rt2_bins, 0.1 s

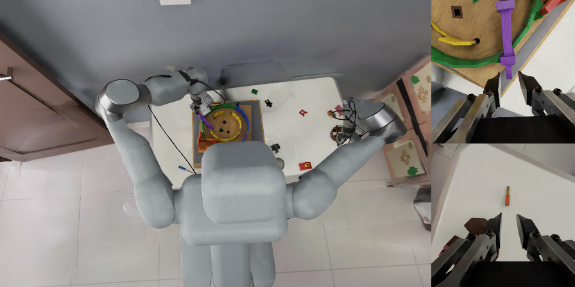R 319 -654 66, -25 -12 -96, -45 89 0, 24. L 501 111 183, 4 3 -100, -59 81 0, 25. Camera -43 50 1316, 31 -1 -95, -5 -100 0

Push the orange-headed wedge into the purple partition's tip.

0 128 128 125 129 127 127 192 128 128 128 128 128 128 188
